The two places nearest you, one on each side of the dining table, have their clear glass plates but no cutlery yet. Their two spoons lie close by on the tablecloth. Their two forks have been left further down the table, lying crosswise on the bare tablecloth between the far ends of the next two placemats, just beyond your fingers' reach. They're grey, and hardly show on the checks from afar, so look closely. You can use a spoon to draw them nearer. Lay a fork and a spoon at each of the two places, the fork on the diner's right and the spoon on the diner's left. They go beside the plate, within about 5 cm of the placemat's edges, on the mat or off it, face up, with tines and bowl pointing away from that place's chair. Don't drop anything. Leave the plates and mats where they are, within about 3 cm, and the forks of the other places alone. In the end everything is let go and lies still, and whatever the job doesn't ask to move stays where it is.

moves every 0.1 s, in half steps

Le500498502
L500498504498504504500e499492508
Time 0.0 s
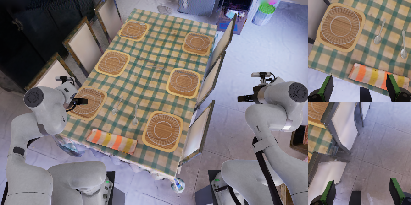C559 R616709376500588547600498504087e603665226 L396710376500588547600499501088e414664227

L501496508495510508500e500482518
L503492514491518513500e499468530
L504488524486526519500e497452548
L505484533480534522500e497438566
L506482543475542526500e495424584
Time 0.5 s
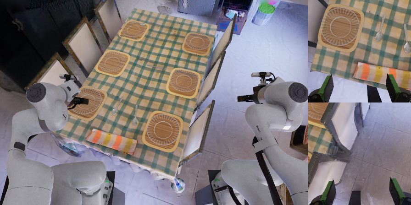C559 R616709376500588547600498504087e603665226 L397710378499590543599506488088e415660231

L511482551471548529500e494416602
L516484562467554531500e492412618
L521488570465560533500e492412634
L528494579463568532500e491416648
L535500586459574530500e490422662
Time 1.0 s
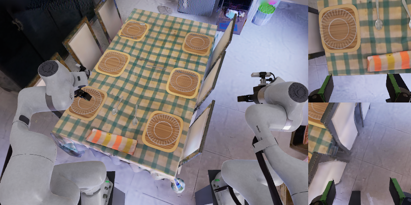C559 R616709376500588547600498504087e603665226 L401709387495596528586518453088e414647249

L545508593457580528500e490430674
L552516600455584526500e491440686
L560526603454588521500e494454696
L566538605450592517500e495470705
L572550606450594513500e497486711
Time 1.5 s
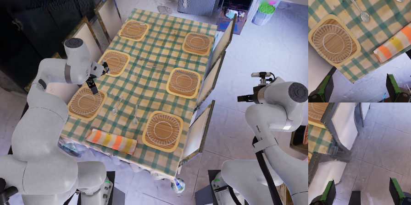C559 R616709376500588547600498504087e603665226 L413715402491599505546509411088e414638279

L578560604449596509500e498504713
L584570601449598503500e500522713
L589580596448598497500e503540711
L592588588449598491500e505558706
L590596582449596485500e508576698
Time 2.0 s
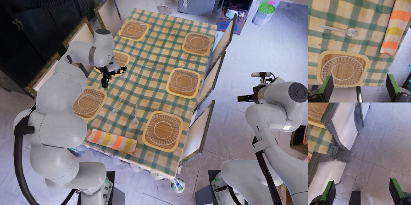C559 R616709376500588547600498504087e603665226 L430732416488597481485479403088e414642313

L589602573450594479500e509592690
L584606563452590475500e510606678
L581610554453586471500e511618664
L578610544455580467500e513628650
L573610536455576463500e514636636
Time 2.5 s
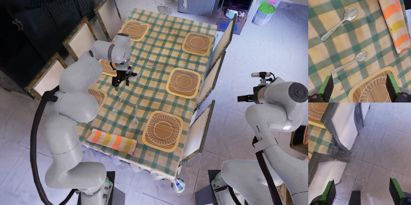C559 R616709376500588547600498504087e603665226 L446754423489590459433463436088e416659342

L566610527458570462500e516642622
L560608520460566460500e517644606
L553604513464560458500e517644590
L548598507466554458500e518640576
L540590502468548459500e518636562
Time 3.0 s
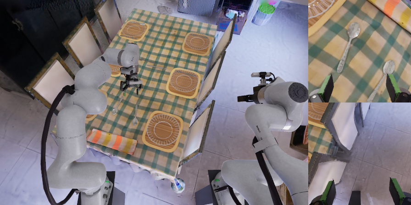C559 R616709376500588547600498504087e603665226 L457775423492580441406474477088e418682359

L532582497472542461500e519628550
L526576497476536463500e518620540
L521566494477530468500e517608530
L517554494481526472500e516596524
L513542495486522476500e516580516
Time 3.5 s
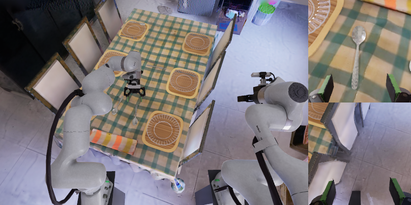C559 R616709376500588547600498504087e603665226 L461790420496571430400493498088e420700366

L510530499490518481500e515564512
L504516500493514487500e513546507
L502504504497510494500e512530503
L499496506498508496500
L499494506500506498500
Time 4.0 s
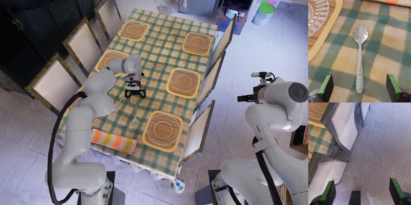C559 R616709376500588547600498504087e603665226 L462794419498569427400500502088e420706367

L499494506500506498500
L497494506500506500500
L498494504500506500500
L498494504500506500500
L498496504500506500500
L498496504500506500500
L500496504500506500500
L500496504500506500500
L498496504500506500500
L498496504500506500500
L498496504500506500500
L498496504500506500500
L498496504500506500500
L500496504
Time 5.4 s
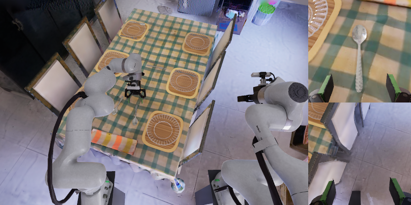C559 R616709376500588547600498504087e603665226 L462793419497569428400499504088e421706367

hold
hold
hold
hold
hold
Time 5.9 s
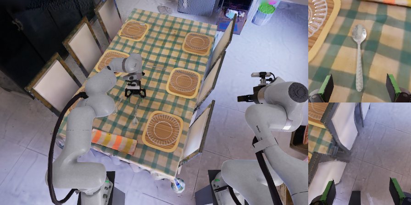C559 R616709376500588547600498504087e603665226 L462793420496569428400500505088e421707367

hold
hold
hold
L500506500500502500461
L502512500500502500461
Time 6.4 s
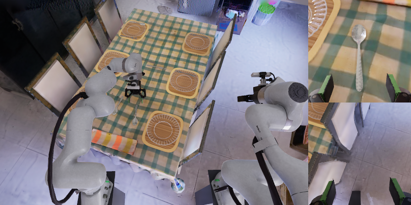C559 R616709376500588547600498504087e603665226 L462794420496569428400500505080e421708367

L502518500500502500462
L504522500500502500478
L504522500500502500494
L504522502e496528504
L502520502e494528503
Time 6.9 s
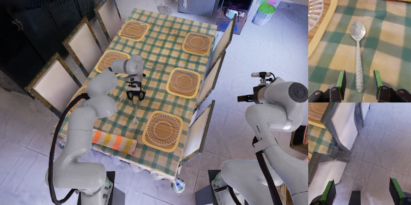C559 R616709376500588547600498504087e603665226 L462797419494569428400499508049e422711367

L504520502
L502520500498494498500
L500518500498494500500
L502516498
L504512498
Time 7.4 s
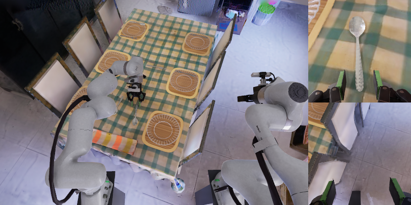C559 R616709376500588547600498504087e603665226 L462801420494569428400500508049e422715368

L504512500
L504514500e490518503
L506514501e490518503
L508512499
L508512499500492500500
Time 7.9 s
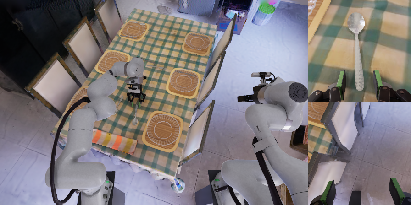C559 R616709376500588547600498504087e603665226 L462804420493569428400501510049e422718368

L504512498500492500500
L504512498500494502500
L504516498
L504520498
L504524498
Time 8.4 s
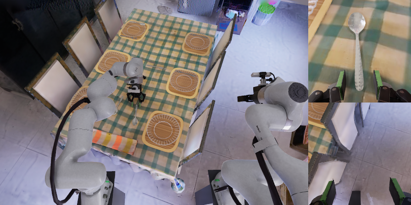C559 R616709376500588547600498504087e603665226 L462804420495569427400501508049e422719368

L504528498
L504530498
L500500500500500500500
hold
hold
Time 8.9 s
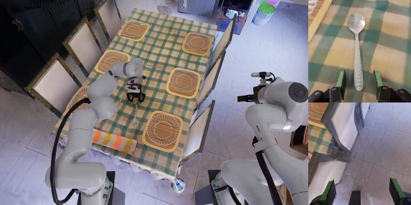C559 R616709376500588547600498504087e603665226 L462804420495568427400501508049e422719368

hold
hold
hold
L502500500500500500460
L502498500500500500460
L502498500500500500460
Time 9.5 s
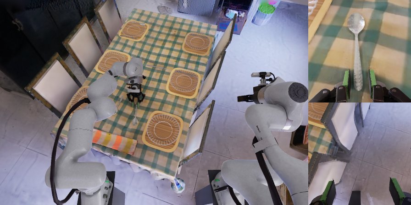C559 R616709376500588547600498504087e603665226 L461804420495568427400501508025e422719368

L504500500500500500467
L504502500500500498483
L504502500500500498489
L504502500500500498489
L504502500500500500489
L504502500
Le496500500
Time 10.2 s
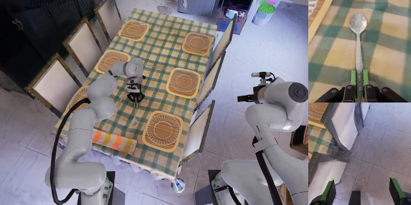C559 R616709376500588547600498504087e603665226 L462804420495568427400501508012e422720368

Le496500500
hold
hold
hold
hold
L502476500502496500490
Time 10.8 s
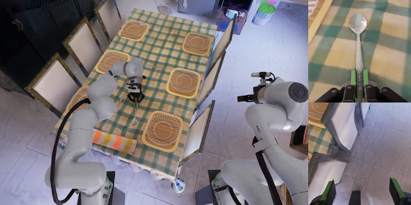C559 R616709376500588547600498504087e603665226 L462804420495568427400501509012e422719368

L502448502
L505434509504472500490
L505426513508450503490
L507428515508432503490
L503430508506424503490
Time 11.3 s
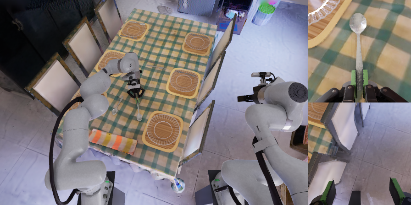C559 R616709376500588547600498504087e603665226 L465796426513572432401503484012e413713368

L504438504503424506490
L508446503503424508490
L517454508501422510490e395400463
L523458510501422510490
L524462517501422510490
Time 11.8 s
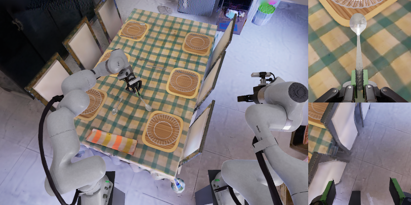C559 R616709376500588547600498504087e603665226 L469788436542576451420504440012e395700365

L522468520499420512490
L521472526499420512490
L521476530497420514490
L518480536495418514490
L516484540495418514490
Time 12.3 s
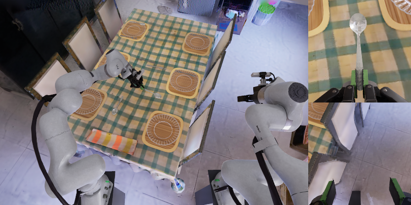C559 R616709376500588547600498504087e603665226 L477783449556580478458504409012e391691361

L511490545495416514490
L509496549492416515490
L509500553492416517490
L508500559492416517490
L508498563492416517490
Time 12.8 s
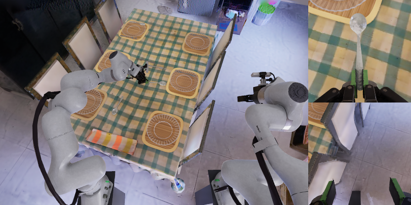C559 R616709376500588547600498504087e603665226 L485782463555583505506502400012e398686361

L505498565490416515490
L503496571490414515490
L500492578491414513490
L499490584493414511490
L499488586493414509490
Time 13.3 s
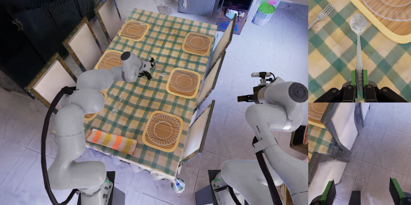C559 R616709376500588547600498504087e603665226 L491784475540588524553499415012e416685361

L497488586493412509490
L497488588493412507490
L497492586491414507490
L497496586491416505490
L489500571498440504490
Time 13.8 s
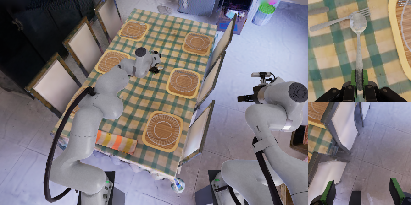C559 R616709376500588547600498504087e603665226 L495783485521592533585499448012e434691360

L482500556502462500490
L472498541504478500490
L463494532502484500490
L459488526502486500490
L464484520502486500490
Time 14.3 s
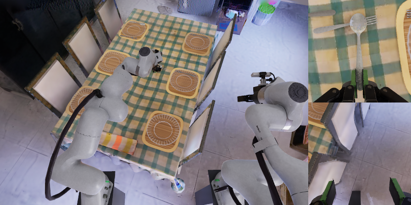C559 R616709376500588547600498504087e603665226 L497784490517592535591499458012e438699361

L466486519500488500490
L466486517500488500490
L466488517500488500490
L466488517502488500490
L466488517502488500490
L466488517502488500490
L466488517502488500490
L466488517502488500490
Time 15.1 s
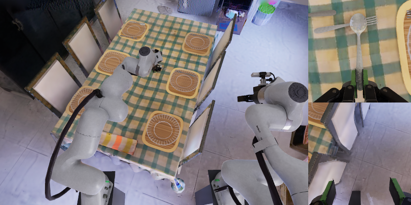C559 R616709376500588547600498504087e603665226 L497784490517592535591499458012e438699361

L466488517502488500490
L472488515502490500490
L483490508
L494492503
L500494498
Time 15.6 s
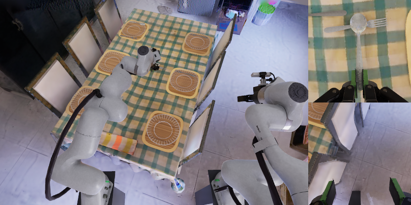C559 R616709376500588547600498504087e603665226 L493783492514592537593500462012e438699361

L500494498
L500494498
L500494498
L500494498
L500494498
L500496498
L500498496
L500500496
L500500496
L500500496
L496522498
L492542501
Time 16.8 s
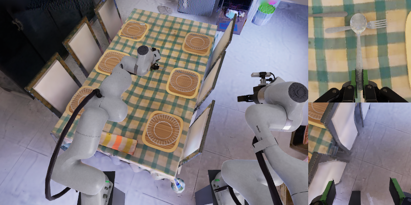C559 R616709376500588547600498504087e603665226 L492783492515592537593500463012e437699361

L492552501
L496556502
L498542496
L499526492
L494514481
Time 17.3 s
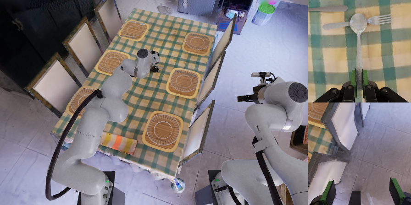C559 R616709376500588547600498504087e603665226 L492789492514592537593500463012e437701362

L491508471498502500490
L480502442494500501490
L471498415488500503490
L472498421488500503490
L467496406487502505490
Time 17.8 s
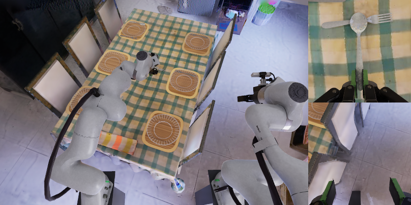C559 R616709376500588547600498504087e603665226 L490789486514592536593500463012e436693360

L464498398487502505490
L461498385485500505490
L460496377485500505490
L459494373485500505490
L459492371485502505490
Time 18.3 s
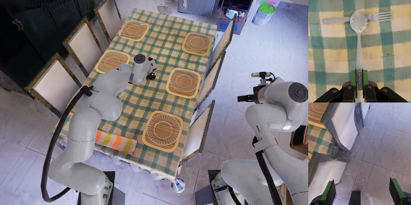C559 R616709376500588547600498504087e603665226 L485788471511595530593500464012e434678354

L459492369485502505490
L459492371485502505490
L463492372486502503490
L465492372486502503490
L467492374486502503490
